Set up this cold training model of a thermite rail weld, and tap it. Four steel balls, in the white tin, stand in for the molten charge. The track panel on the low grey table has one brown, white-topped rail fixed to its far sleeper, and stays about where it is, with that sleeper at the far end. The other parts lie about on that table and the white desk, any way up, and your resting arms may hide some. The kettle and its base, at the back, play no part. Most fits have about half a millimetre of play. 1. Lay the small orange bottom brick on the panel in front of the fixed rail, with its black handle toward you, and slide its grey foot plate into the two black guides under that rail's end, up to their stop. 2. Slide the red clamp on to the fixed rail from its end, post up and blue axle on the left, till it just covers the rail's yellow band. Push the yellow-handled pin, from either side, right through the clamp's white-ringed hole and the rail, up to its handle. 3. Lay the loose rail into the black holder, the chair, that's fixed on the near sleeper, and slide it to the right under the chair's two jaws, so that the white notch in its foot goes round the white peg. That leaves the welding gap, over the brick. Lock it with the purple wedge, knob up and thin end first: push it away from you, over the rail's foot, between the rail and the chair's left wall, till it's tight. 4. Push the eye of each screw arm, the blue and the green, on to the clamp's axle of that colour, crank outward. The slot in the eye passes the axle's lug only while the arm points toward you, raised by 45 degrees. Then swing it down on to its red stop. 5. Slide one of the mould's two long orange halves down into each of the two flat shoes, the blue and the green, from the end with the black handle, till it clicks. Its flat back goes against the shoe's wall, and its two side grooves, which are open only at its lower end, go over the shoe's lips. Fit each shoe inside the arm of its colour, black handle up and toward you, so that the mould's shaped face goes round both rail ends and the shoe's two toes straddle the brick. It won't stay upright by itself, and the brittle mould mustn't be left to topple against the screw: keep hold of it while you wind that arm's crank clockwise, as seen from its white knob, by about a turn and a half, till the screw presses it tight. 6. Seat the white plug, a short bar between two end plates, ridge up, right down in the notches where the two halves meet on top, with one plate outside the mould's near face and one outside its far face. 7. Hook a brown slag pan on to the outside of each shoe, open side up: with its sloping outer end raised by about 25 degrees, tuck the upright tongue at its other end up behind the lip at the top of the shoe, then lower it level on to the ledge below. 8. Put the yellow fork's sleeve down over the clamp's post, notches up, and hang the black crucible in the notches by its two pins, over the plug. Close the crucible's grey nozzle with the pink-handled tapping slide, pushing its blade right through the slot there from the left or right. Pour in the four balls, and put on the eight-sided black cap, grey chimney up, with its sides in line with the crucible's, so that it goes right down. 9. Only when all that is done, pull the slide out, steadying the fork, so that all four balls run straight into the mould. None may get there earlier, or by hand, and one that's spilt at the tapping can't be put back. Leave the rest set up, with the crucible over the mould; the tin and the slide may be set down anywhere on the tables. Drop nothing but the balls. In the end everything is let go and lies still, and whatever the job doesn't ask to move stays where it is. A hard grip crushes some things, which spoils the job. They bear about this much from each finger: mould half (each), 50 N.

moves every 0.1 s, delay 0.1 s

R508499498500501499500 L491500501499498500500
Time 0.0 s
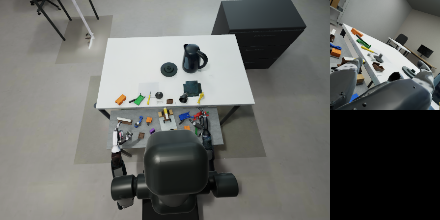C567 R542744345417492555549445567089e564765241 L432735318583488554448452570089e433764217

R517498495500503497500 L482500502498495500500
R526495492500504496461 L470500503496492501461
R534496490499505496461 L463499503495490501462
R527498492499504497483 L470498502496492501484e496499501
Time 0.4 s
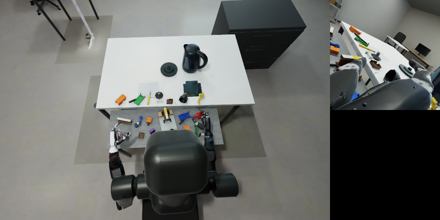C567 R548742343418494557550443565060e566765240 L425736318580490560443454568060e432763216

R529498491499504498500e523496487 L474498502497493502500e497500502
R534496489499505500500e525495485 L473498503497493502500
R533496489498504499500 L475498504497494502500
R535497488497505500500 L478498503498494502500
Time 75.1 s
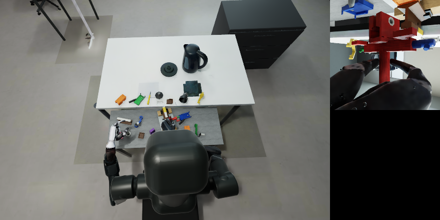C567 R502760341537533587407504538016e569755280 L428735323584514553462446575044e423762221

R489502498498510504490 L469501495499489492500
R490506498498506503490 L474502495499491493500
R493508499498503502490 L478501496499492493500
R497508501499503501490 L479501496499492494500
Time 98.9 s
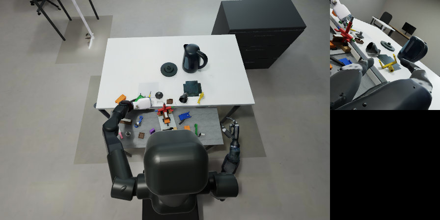C567 R590736330432502573562448559044e575762228 L460772382508570571599505484012e416711310

L498482501
L497478502
L498476502
L498482502e493482502
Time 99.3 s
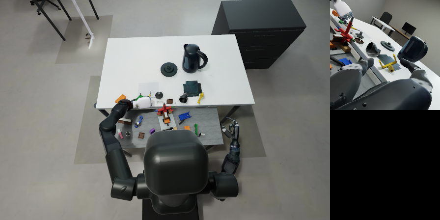C567 R590736330432502573562448559044e575762228 L460768382509571570598505483012e413707310

L498490502e497488502
L497498501
L498499500
L499498501
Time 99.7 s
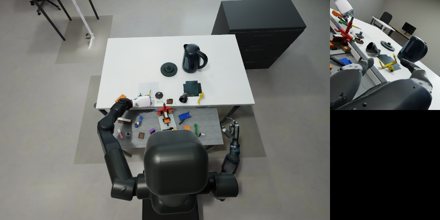C567 R590736330432502573562448559044e575762228 L460764382509571570598505483012e412703310

L499497501
L498498501
L499498501
hold
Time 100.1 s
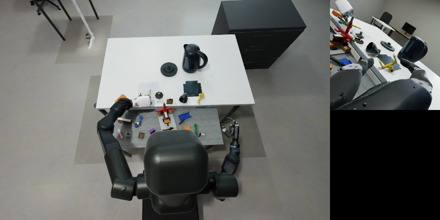C567 R590736330432502573562448559044e575762228 L460764382509571570598505483012e412703310

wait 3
L500495492501505505494
L501490483501510510494
L500484482503514512494
L500482485504514512494
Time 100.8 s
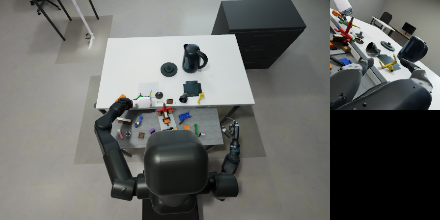C567 R590736330432502573562448559044e575762228 L461762378509571570596513475012e410698310

L501483489506514511494
L502483491507515511494e503469505
L503483494507515510494e507471505
L504482496508515509494
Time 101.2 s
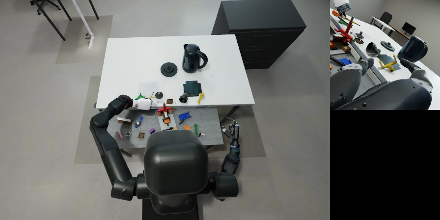C567 R590736330432502573562448559044e575762228 L461756374512567573586529459012e409688311

L506482497509515508494
L506484495508516507494
L504484491508516507494
L502484488508516507494
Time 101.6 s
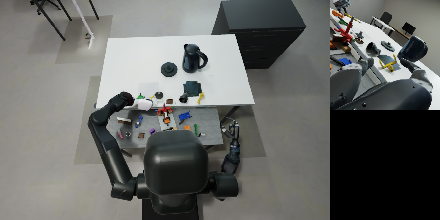C567 R590736330432502573562448559044e575762228 L462751372521561576572544446012e410680312

L499486479507516507494
L497487473507516506494
L495495467508516506494
L493502465508515505494
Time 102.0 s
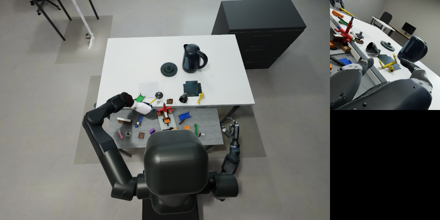C567 R590736330432502573562448559044e575762228 L462746363532556576553556436012e408673310

L495504476504509503494
L498515484505508502494
L500526487509512503494
L501523486505509502494
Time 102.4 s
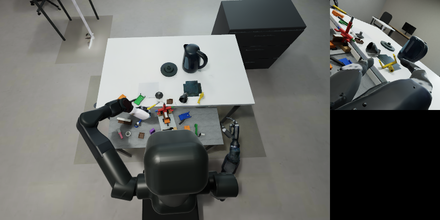C567 R590736330432502573562448559044e575762228 L461749355542549576540566436012e404671307

L501530488502508502494
L504535493504510502494
L505538494504510502494
L504539491502509502494
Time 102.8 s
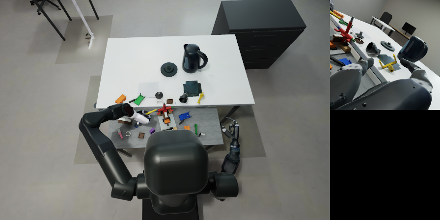C567 R590736330432502573562448559044e575762228 L461759352550545574529572436012e404677308

L503535491502508502494e502532502
L503531492501507502494e500531500
L504522494500504501494
L503517501
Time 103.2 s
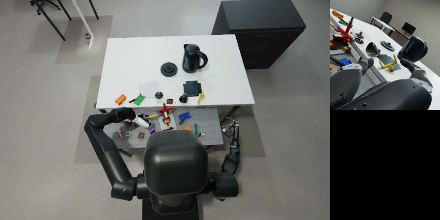C567 R590736330432502573562448559044e575762228 L462771349556545569520574436012e405687309

L502514506500502500494
L501512507
L501511505
L501507504e500512498
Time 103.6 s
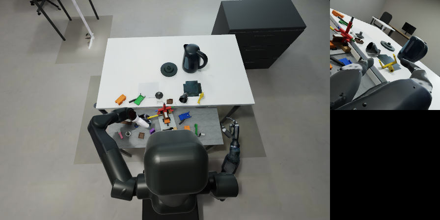C567 R590736330432502573562448559044e575762228 L462775351557545568518575436012e407691310

L502506503e500512498
L501506504
L499508506
L501508505
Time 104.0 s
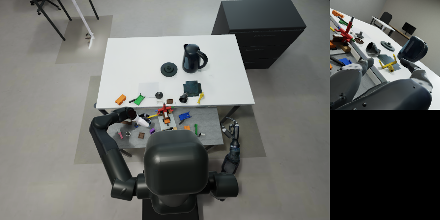C567 R590736330432502573562448559044e575762228 L461777353557545569518575436012e407694310

L502506503
L502503500
L502502499
L502501499
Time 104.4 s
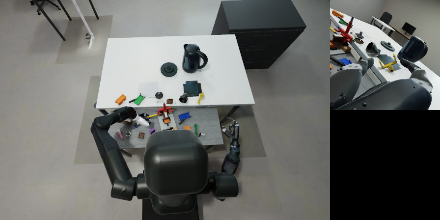C567 R590736330432502573562448559044e575762228 L461778354557545569518575436012e408696310

L502502500
L502502500
L502501499
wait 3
L500501503500501500494
L501502505500502501494
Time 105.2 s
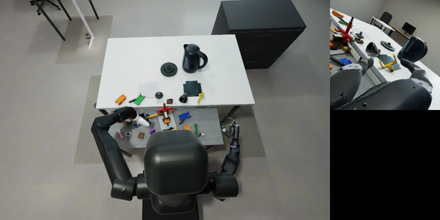C567 R590736330432502573562448559044e575762228 L461779354558545568518575436012e409696310

L501503508500502501494
L501502508500502501494
L501502506
L501502506500501500494
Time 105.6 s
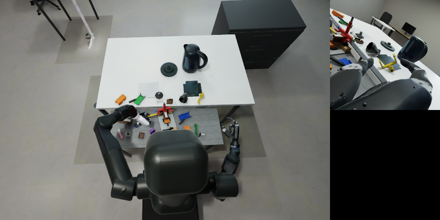C567 R590736330432502573562448559044e575762228 L462780356559546566515575435012e411698311

L501502506500502500494
L500502506
L501501505
L501501505
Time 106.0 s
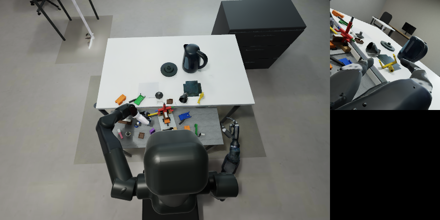C567 R590736330432502573562448559044e575762228 L461780358560546565513575435012e413699312

L501500503
hold
hold
hold
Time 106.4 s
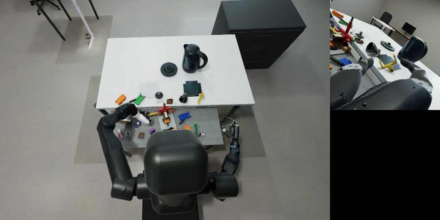C567 R590736330432502573562448559044e575762228 L462781359560546565513575435012e414700313

L500500501
hold
L500500502
L501498503
L503498504
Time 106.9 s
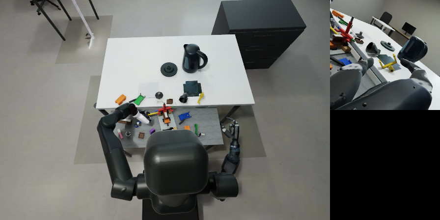C567 R590736330432502573562448559045e575762228 L462781360560546565513575435012e414700313

L504499503
L504499503
L504499502
L504499502
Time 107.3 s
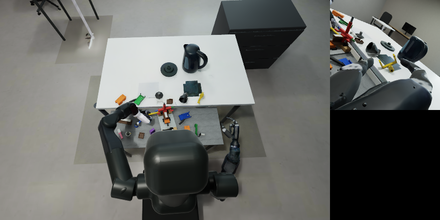C567 R590736330432502573562448559045e575762228 L463781360560546565513575435012e416700313

L504499502
L503499502
L501499501
L500498502
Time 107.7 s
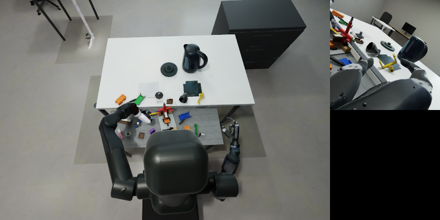C567 R590736330432502573562448559045e575762228 L464781360561546565513575435012e416700313

L500498502
L500499502
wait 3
L501500499501500501494
L502501498
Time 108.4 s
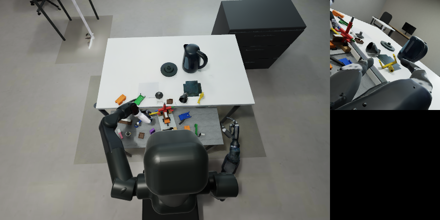C567 R590736330432502573562448559045e575762228 L464780361560546565513575435012e417700314

L503501497
L504501498500500501494
L504500500
L506499502500500500494
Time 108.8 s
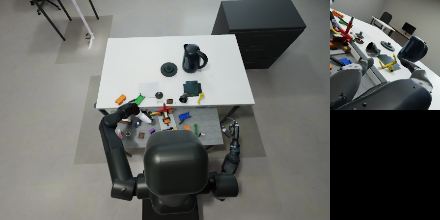C567 R590736330432502573562448559045e575762228 L465780361559547566513575435012e417700314

L506499501
L505500500
L503500500
L502500500
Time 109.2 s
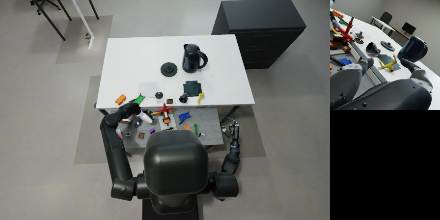C567 R590736330432502573562448559045e575762228 L467780361559547566512575435012e418700314

hold
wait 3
L504501500
L506502500500499499494
L506502500
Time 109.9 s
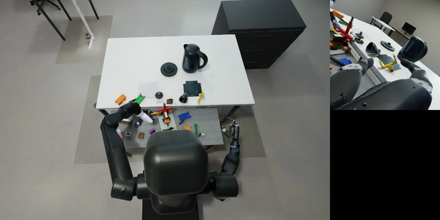C567 R590736330432502573562448559045e575762228 L468780361559547566513575435012e419700315

L505501501
L506499501
L505499501
L505500501
